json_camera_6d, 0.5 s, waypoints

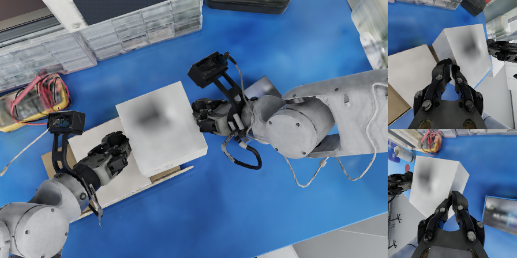R 1 -29 738, -69 -9 72, 66 -49 57, 0. L -134 28 727, 47 -50 73, 83 -4 -56, 0. Camera 887, 0 -21 -98
{"right": {"position": [0.001, -0.029, 0.738], "rotation": [-0.301, -0.868, -0.394, 0.659, -0.489, 0.572], "gripper": 0.000}, "left": {"position": [-0.134, 0.028, 0.727], "rotation": [-0.315, -0.863, -0.396, 0.827, -0.045, -0.560], "gripper": 0.000}}

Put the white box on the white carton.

{"right": {"position": [-0.077, 0.004, 0.719], "rotation": [-0.331, -0.855, -0.399, 0.618, -0.516, 0.593], "gripper": 0.000}, "left": {"position": [-0.195, 0.057, 0.710], "rotation": [-0.333, -0.855, -0.398, 0.819, -0.053, -0.572], "gripper": 0.000}}
